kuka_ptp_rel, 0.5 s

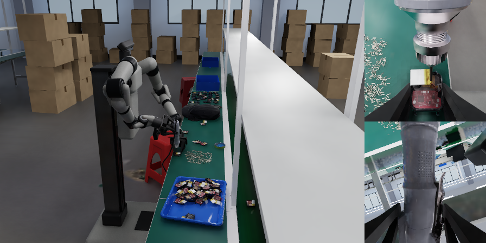R joints -52 76 -122 -131 -134 55 -51, 291 -139 181, 92 13 -36, -1 94 34, 49. L joints -17 44 -65 -109 9 7 -27, 290 -80 12, 2 -85 -53, -100 -3 0, 35. Camera 513 -1747 819, -11 93 -34, 99 12 0

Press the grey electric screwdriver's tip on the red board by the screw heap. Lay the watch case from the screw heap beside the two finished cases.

R: PTP_REL {A1 0.49, A2 -5.15, A3 -0.27, A4 3.39, A5 -0.53, A6 1.92, A7 -3.66}
R: GRIP(24.7)
L: GRIP(23.8)
